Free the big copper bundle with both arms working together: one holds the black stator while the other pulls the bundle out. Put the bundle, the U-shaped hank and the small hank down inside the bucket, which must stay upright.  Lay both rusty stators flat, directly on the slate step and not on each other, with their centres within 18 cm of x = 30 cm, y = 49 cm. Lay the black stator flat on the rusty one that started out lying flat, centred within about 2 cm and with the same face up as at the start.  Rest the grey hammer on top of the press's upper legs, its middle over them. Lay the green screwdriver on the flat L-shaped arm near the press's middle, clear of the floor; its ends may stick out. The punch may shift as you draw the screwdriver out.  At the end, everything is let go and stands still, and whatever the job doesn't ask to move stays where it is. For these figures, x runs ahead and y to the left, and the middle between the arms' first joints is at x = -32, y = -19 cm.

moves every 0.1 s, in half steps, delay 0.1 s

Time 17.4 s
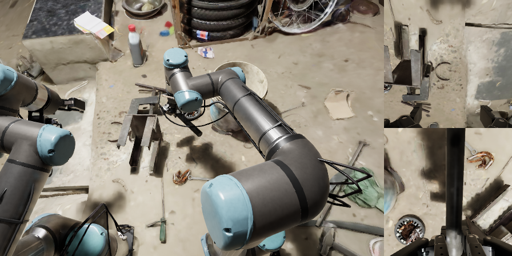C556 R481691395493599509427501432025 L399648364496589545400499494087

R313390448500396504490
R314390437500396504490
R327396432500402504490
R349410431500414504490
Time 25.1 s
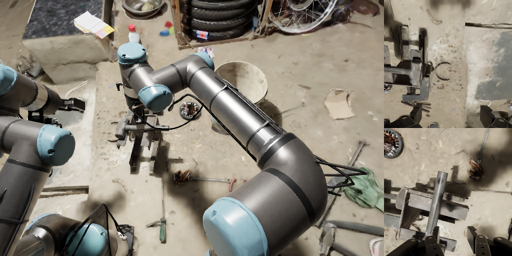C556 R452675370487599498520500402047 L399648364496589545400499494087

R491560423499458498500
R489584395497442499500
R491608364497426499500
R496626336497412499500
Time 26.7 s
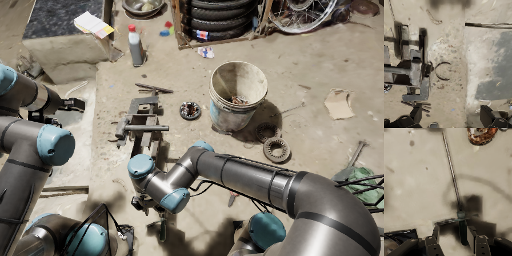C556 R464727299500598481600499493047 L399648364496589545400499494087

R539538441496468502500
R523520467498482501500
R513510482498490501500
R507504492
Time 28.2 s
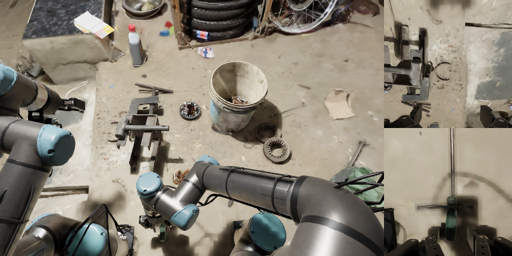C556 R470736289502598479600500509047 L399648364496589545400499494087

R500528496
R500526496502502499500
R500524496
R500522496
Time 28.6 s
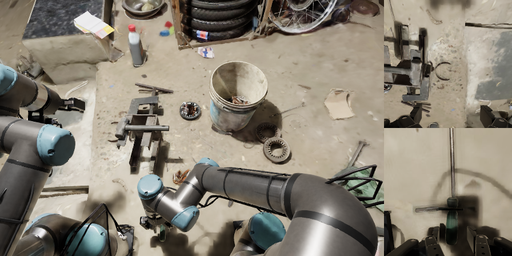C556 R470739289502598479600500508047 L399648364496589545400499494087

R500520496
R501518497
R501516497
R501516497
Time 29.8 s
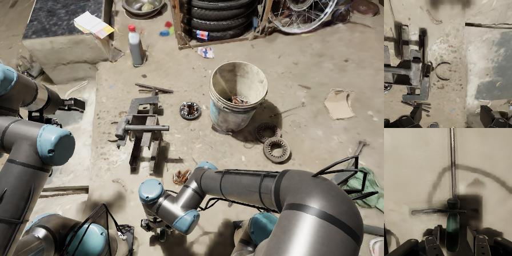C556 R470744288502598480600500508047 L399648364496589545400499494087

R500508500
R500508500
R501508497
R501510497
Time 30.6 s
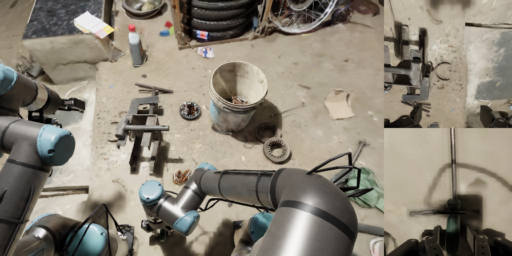C556 R470746287502598480600500508047 L399648364496589545400499494087

R500502500500500500460
hold
R500500500500500500468
R500500500500500500477
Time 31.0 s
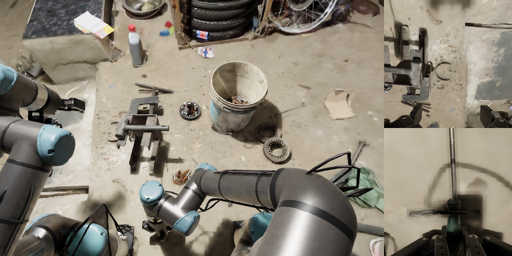C556 R470746287501598480600500507023 L399648364496589545400499494087

R500500500500500500477
R500500500500500500477
hold
hold
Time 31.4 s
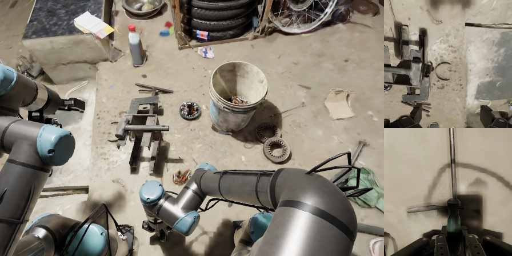C556 R470746287501598480600500507023 L399648364496589545400499494087

hold
R510496493
R517494484
R524490478
R530488472
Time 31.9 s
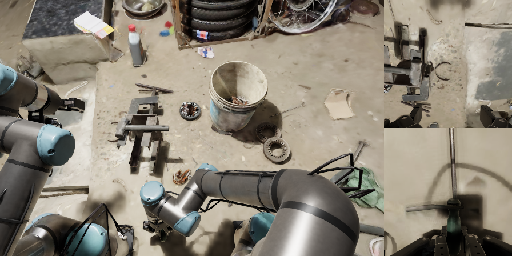C556 R471746287501598480600500507023 L399648364496589545400499494087

R528490476
R519452492500506500490
R509416509499510498490
R489392547498526496490
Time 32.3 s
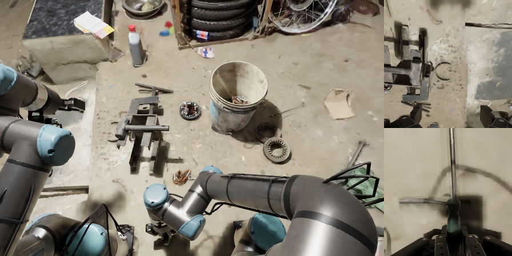C556 R474744284501598480600500507023 L399648364496589545400499494087

R471378581497538495490
R459376606497550495490
R453376623496556493490
R462406598497546495490
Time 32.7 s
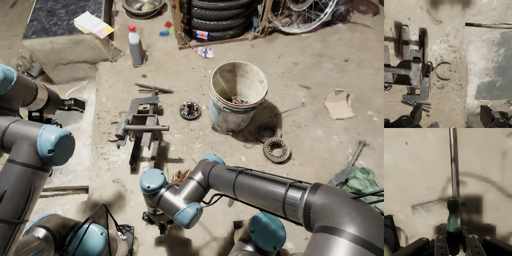C556 R472730292500598478600498493023 L399648364496589545400499494087

R460408603497548495490
R459408606499550494490
R453402616498554492490
R449394625498558492490
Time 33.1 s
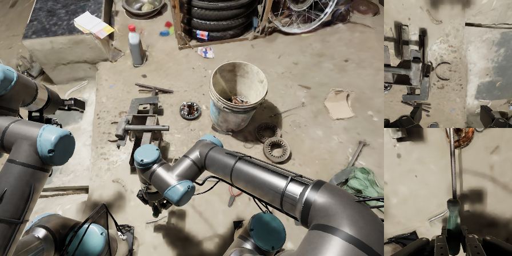C556 R467718305498597478596496473023 L399648364496589545400499494087

R447390630496560493490
R447390633496562493490
R447388633496564493490
R448388635496564493490
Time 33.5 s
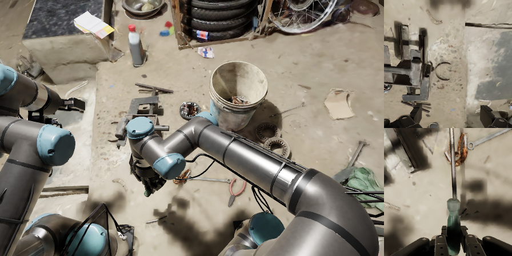C556 R460705320495597477586492450023 L399648364496589545400499494087

R448388635495564491490
R448388635495564491490
R446386636495564491490
R460414603497548495490
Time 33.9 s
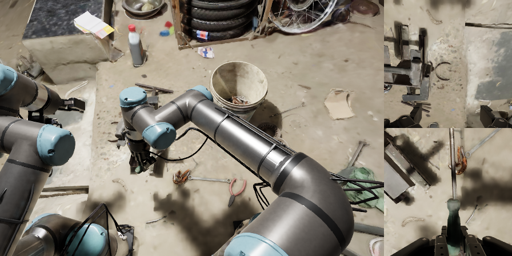C556 R454692336493597477570489429023 L399648364496589545400499494087

R458414604497548495490
R458410609497550495490
R453400620496554493490
R452400621496554493490
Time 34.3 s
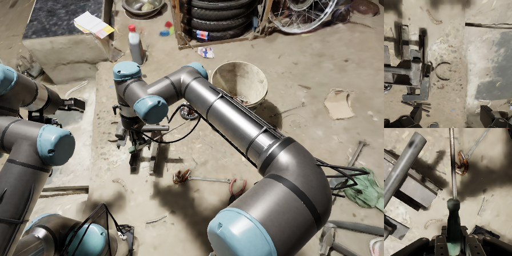C556 R449681350490597478552486416023 L399648364496589545400499494087

R453404616496552493490
R467430586497538495490
R478454557498526496490
R488474532499514498490
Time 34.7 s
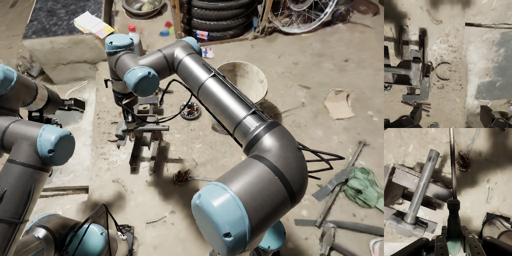C556 R443669363488597479534484407023 L399648364496589545400499494087

R493488517499508498490
R496494509
R497498504
hold
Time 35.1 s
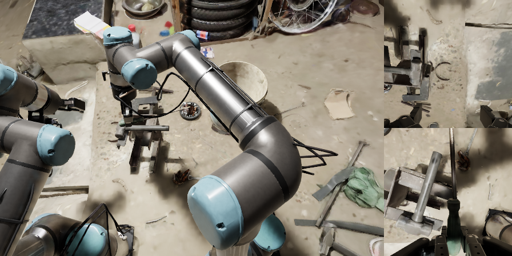C556 R442667366488597479529483406023 L399648364496589545400499494087

R493504513
R477514546
R454532595
R427560651500504500490
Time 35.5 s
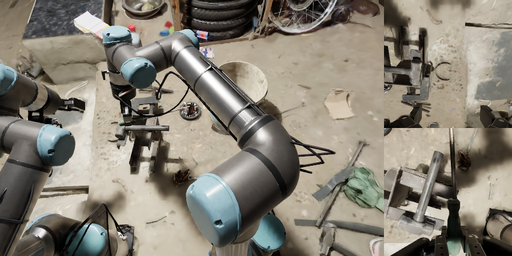C556 R441668368488597479529483406023 L399648364496589545400499494087

R406592701
R421582670
R415610693500506500490
R414642707500506500490
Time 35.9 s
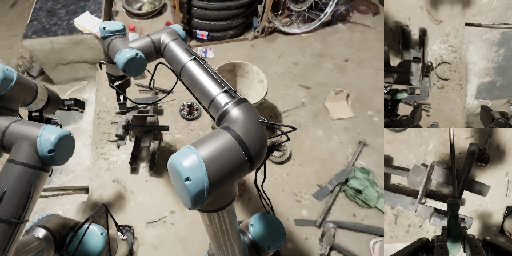C556 R432676387488597479527483405023 L399648364496589545400499494087

R433620668500506500490
R432648682499506498490
R437668679499506498490
R452638639
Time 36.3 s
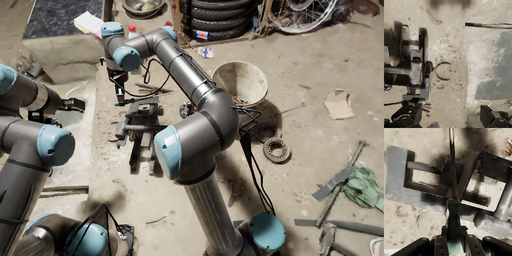C556 R423691409487597479525483405023 L399648364496589545400499494087

R458648634499506498490
R468640615
R475618593
R485586565
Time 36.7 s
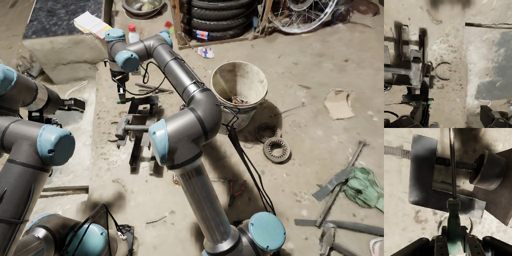C556 R417708426487597479523482404023 L399648364496589545400499494087

R492554540
R496530522
R499516512
R499510507
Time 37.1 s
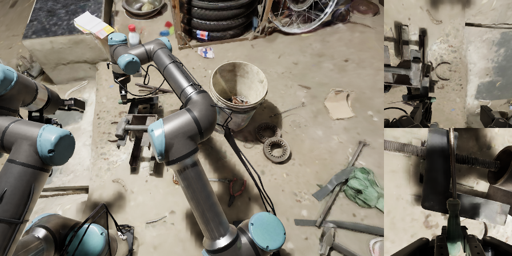C556 R416716432487597479522482404023 L399648364496589545400499494087

R499506503
R499504503
hold
hold
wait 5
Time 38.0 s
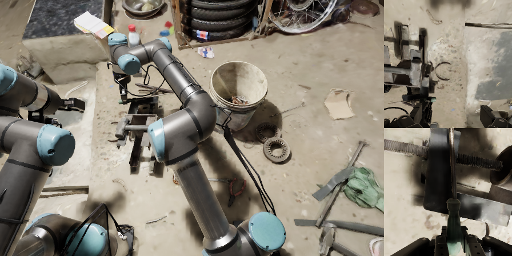C556 R416717433487597479522482404023 L399648364496589545400499494087

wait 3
R500502500
R500504500
R500506500
R500508500
R501508502
R501508502
R501508502
R501510502
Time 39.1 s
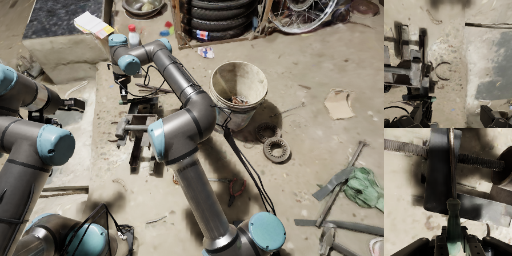C556 R416718433487597479522482404023 L399648364496589545400499494087

R503510501
R503510501
R503510501
R501508502
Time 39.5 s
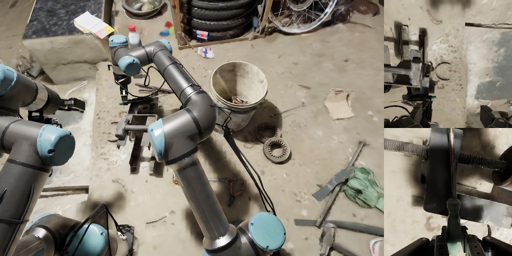C556 R416719433487597479522482404023 L399648364496589545400499494087

R501508502
R501506502
R501508502
R501510502
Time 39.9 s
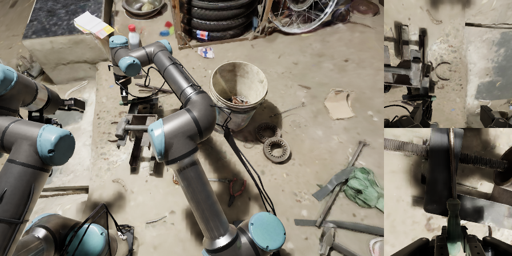C556 R416720433487597479522482404023 L399648364496589545400499494087

R501510502
R502508499
R502508499
R502508499
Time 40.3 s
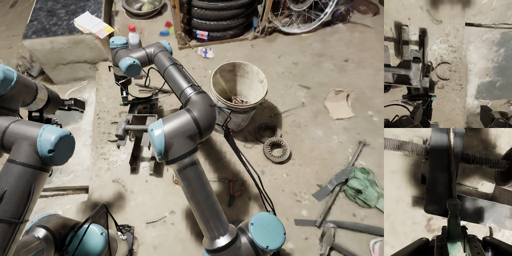C556 R416721433487597479522482404023 L399648364496589545400499494087

R500508500
R501504502
R501504502
R501506502
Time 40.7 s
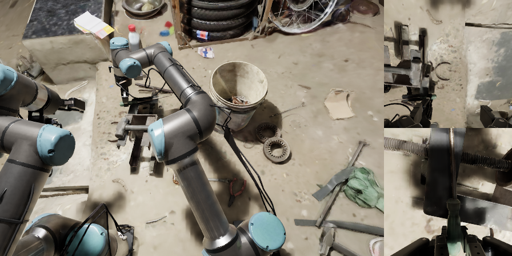C556 R416722433487597479522482404023 L399648364496589545400499494087

R500508500
R500506500
R500508500
R500508500
R500510500
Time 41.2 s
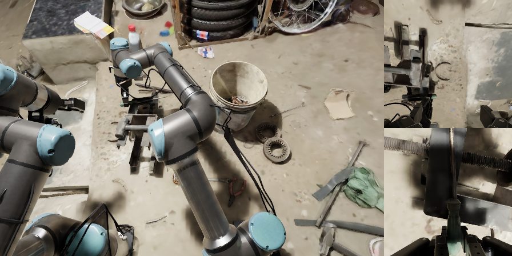C556 R416722433487597479522482404023 L399648364496589545400499494087

R500508500
R502510499
R502510499
R500500500
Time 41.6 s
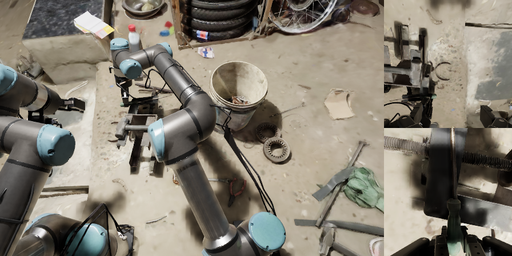C556 R416723433487597479522482404023 L399648364496589545400499494087

R500500500
R500496500
hold
hold
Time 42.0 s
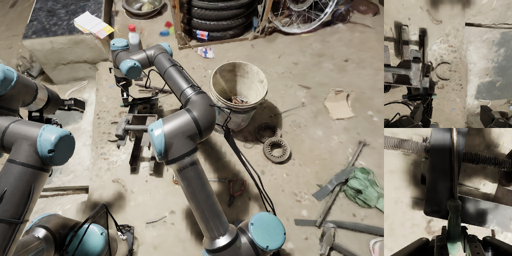C556 R416723433487597479522482404023 L399648364496589545400499494087

hold
hold
hold
hold
R500500500500500500522
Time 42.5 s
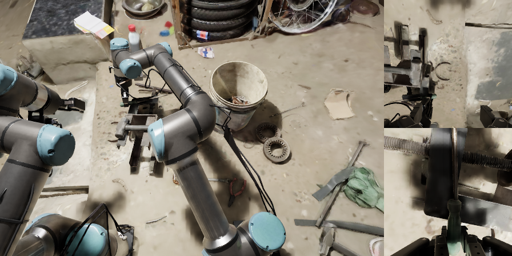C556 R416723433487597479522482404023 L399648364496589545400499494087

R500500500500500500522
R500500500500500500522
R500500500500500500522
R503476505500500500515
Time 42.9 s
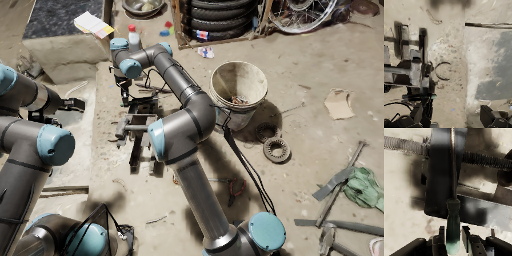C556 R416722433487597479522482404037 L399648364496589545400499494087

R507450510
R520414503503494501500
R534386495504488500500
R554378462509474500512
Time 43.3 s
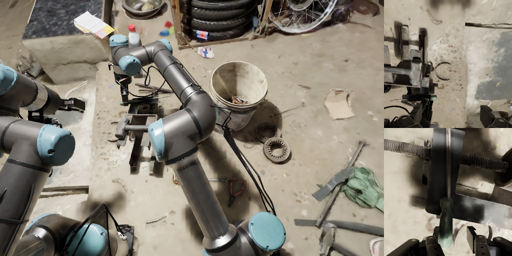C556 R417718434488597479523482404045 L399648364496589545400499494087

R570372433515462499512
R583382405517452498521
R591390390520446499521
R570418410515456499518
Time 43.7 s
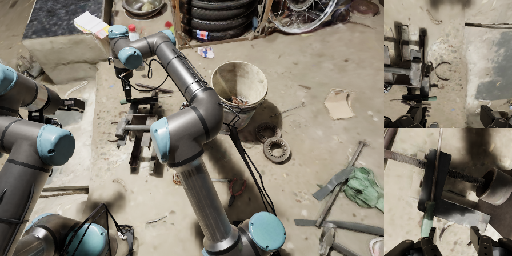C556 R424703427491598482536487408057 L399648364496589545400499494087

R572422407515454499517
R575422403517454498509
R583414392518448499516
R590406384520444499509
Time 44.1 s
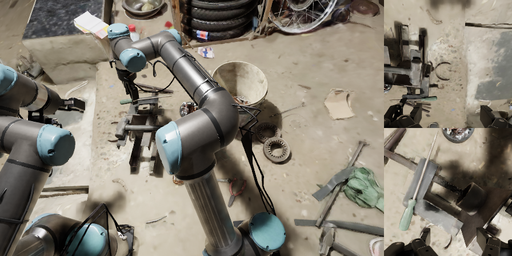C556 R433694416495599487553492416074 L399648364496589545400499494087

R584412389520448499514
R578418399517452498514
R556442427512466498507
R538462452508478498506
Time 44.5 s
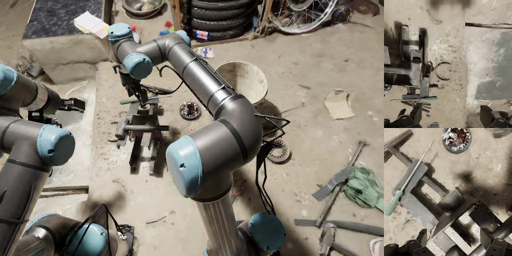C556 R443683403497600494570498429085 L399648364496589545400499494087

R522478473504488500500
R510488485503494501500
R505492493
R503494496
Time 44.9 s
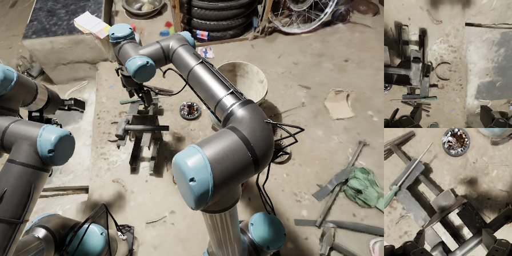C556 R447680398498600496575499434088 L399648364496589545400499494087

R501496497
R501496497
hold
R505498493
R519502476500498500500
R540508451502496499500
R567518421502494499500
